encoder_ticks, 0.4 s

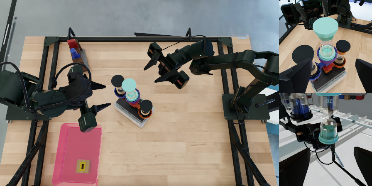R joints -25 96 46 82 -60 -151, 41 -48 318, -58 78 26, -79 -61 5, 54. L joints -21 78 93 -55 -32 -26, -49 101 358, 26 -79 -56, -95 -31 0, 55. Camera -226 -8 932, 31 0 -95, 0 -100 -1
1761,3141,2572,2982,1368,335,54,1809,2933,3101,1417,1680,1757,55

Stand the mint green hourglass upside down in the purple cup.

done
